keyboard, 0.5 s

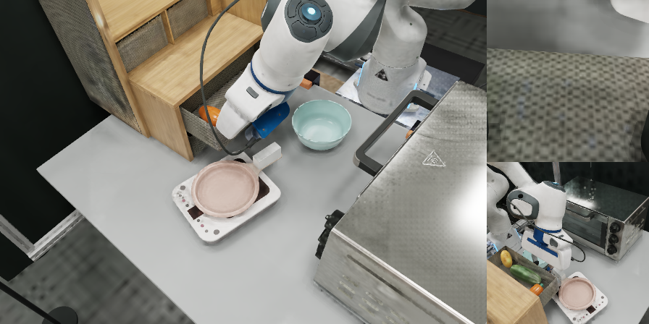R -29 574 565, -33 91 27, -65 0 -76, 47. Camera 715, -6 79 61, 100 8 0

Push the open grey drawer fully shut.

> a46 w40
